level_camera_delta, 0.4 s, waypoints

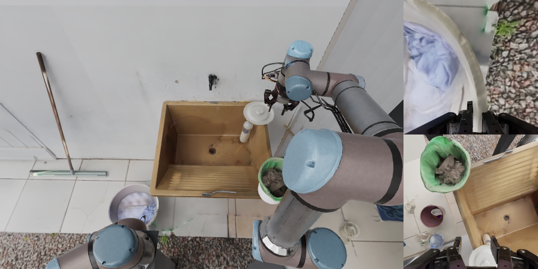R 312 802 642, 0 100 0, -93 0 36, 50. L -505 1824 348, -4 97 26, 15 26 -95, 10. Camera 1856, -1 84 54, 100 1 0

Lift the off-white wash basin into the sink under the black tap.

R500500500500500500501 L497463505510502502490
